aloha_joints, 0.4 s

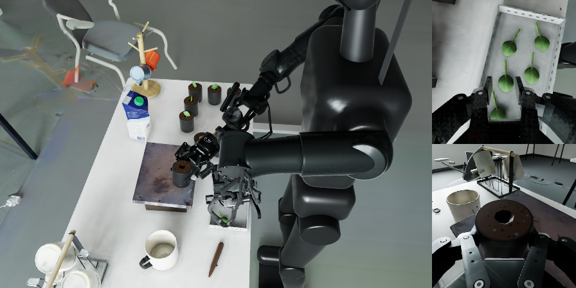R joints 36 -2 20 59 44 7 3, 437 57 132, 59 74 -31, 78 -62 0, 63. L joints -85 4 57 -86 81 11 -1, 288 73 46, 12 -49 -87, -97 -23 -1, 37. Camera 240 753 1057, 8 -67 -73, -99 -12 0
[-1.485, 0.063, 1.002, -1.493, 1.417, 0.195, -0.016, 0.42, 0.634, -0.037, 0.354, 1.032, 0.767, 0.117, 0.058, 0.71]

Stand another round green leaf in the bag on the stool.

[-1.367, 0.065, 0.943, -1.388, 1.489, 0.152, -0.024, 0.43, 0.634, -0.037, 0.354, 1.032, 0.767, 0.117, 0.058, 0.59]
